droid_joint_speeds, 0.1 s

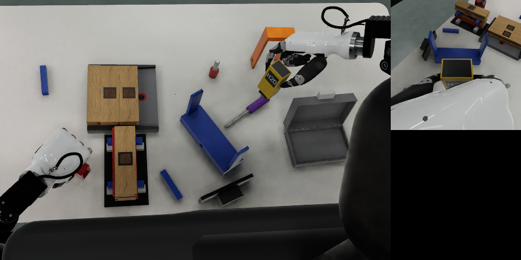R joints 79 -32 -23 59 -61 9 38, 430 -123 173, -45 62 -65, 81 59 0, 40, tips -36 116 223, -29 171 204, -40 120 159, -60 125 150, -80 130 142. L joints -53 69 32 -107 136 28 28, 279 298 43, 8 -21 -97, 81 -55 19, 27, tips 36 122 223, 32 167 207, 41 123 159, 61 128 151, 82 134 144. Camera 5 181 879, 39 -16 -91, -6 -99 14

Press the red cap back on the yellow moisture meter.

[0.00, 0.00, 0.00, 0.00, 0.00, 0.00, 0.00, 1.00, 0.000, 0.000, 0.000, 0.000, 0.000, 0.000, 0.000, 0.000, 0.000, 0.000, 0.000, 0.000, 0.000, 0.000, 0.000, -0.06, 0.14, -0.03, -0.14, -0.02, -0.08, -0.09, 1.00, 0.000, 0.000, 0.000, 0.000, 0.000, 0.000, 0.000, 0.000, 0.000, 0.000, 0.000, 0.000, 0.000, 0.000, 0.000]
